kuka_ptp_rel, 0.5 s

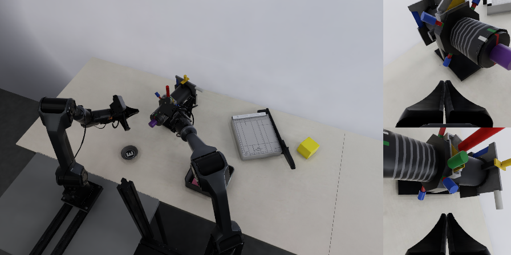R joints 46 115 -86 -34 24 -11, 433 38 167, 65 29 -70, 76 -25 60, 0. L joints 20 107 -36 66 -54 -3, 400 257 113, 74 -52 -43, -66 -68 -31, 0. Camera -275 -278 1154, 54 21 -82, 36 -93 0

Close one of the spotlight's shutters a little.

R: PTP_REL {A1 1.45, A2 -3.91, A3 24.21, A4 41.48, A5 -34.65, A6 -25.77}
L: PTP_REL {A1 0.02, A2 0.03, A3 0.07, A4 -0.09, A5 -0.07, A6 0.11}
